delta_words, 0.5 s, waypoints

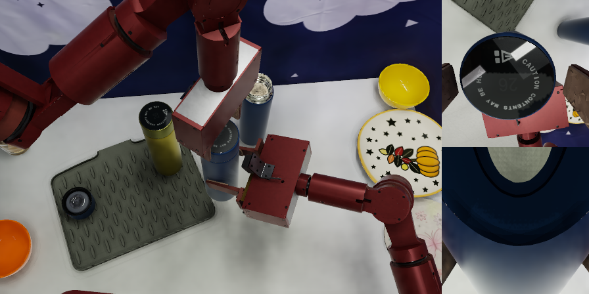R 1 739 308, -90 27 33, 34 -1 94, 64. L -3 610 311, 0 100 0, 53 0 85, 74. Camera 962, 0 91 42, 100 0 0

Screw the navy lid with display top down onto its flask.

R left 1 up 4 near 2 tipaway 0 close 41 L up 24 tipaway 0
